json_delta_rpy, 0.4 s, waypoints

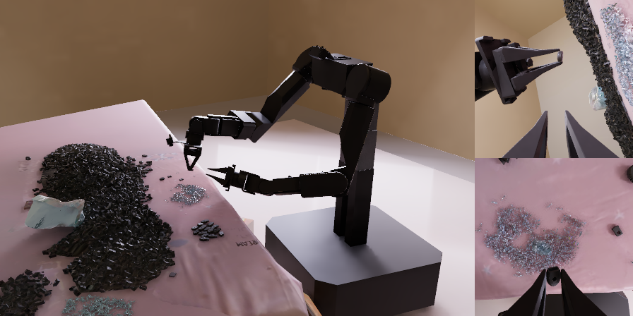R 585 -87 90, 22 12 -97, -25 -95 -18, 16. L 529 -10 89, 87 -42 25, 40 30 -87, 19. Camera 1043 1681 791, -33 -88 -34, -94 35 0

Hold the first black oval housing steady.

{"right": {"position": {"x": -10.5, "y": 21.9, "z": 11.6}, "rotation": {"roll": 4.3, "pitch": 2.1, "yaw": -16.2}, "grip": 0.00}, "left": {"position": {"x": 0.0, "y": 0.1, "z": 0.0}, "rotation": {"roll": -0.1, "pitch": 0.0, "yaw": 0.0}}}
